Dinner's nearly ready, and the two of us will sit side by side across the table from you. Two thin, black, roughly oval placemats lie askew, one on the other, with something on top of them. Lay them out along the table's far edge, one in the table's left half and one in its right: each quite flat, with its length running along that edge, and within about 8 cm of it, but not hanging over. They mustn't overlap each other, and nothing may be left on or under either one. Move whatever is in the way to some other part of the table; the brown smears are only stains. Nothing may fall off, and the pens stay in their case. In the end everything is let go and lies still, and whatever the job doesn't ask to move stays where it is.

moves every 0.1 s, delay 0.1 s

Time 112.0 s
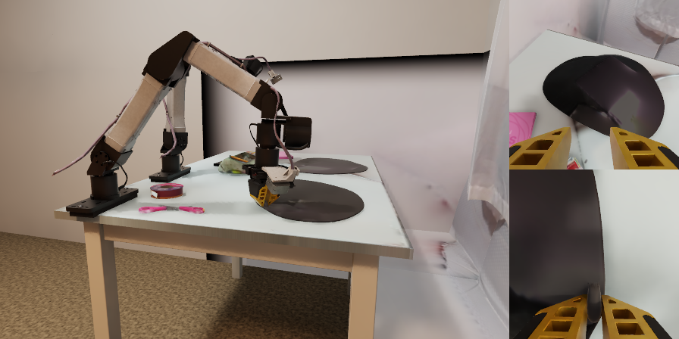C511 R506560449497600502407498463009 L530498603584553510513499401029

R497488515500519496493
R497488512500516497493
R497489511500514497493
R497489512499513497493
R497489512499512497493
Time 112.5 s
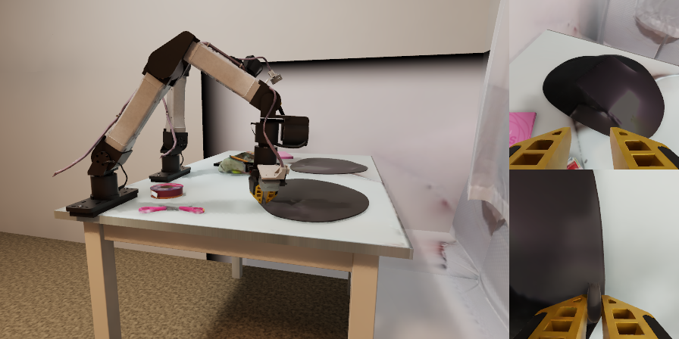C511 R506560454498600501402498482009 L530498603584553510513499401029

R497489511499510497493
R497489507499508497493
R497489504500505497493
R497489502500503497493
R497489502500502497493
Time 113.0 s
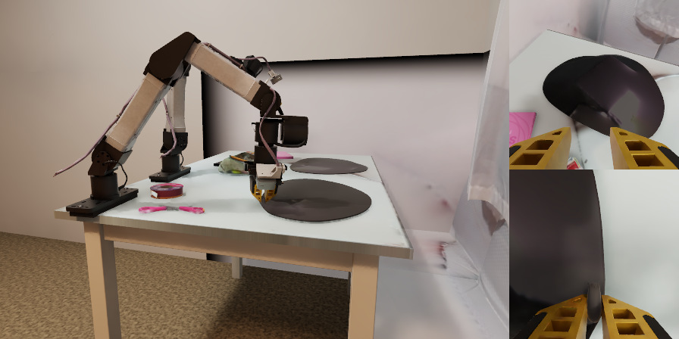C511 R507560456498600501400498490009 L530498603584553510513499401029

R497489502499502497493
R497489502499502497493
R498491502499501497493
R499495501
hold
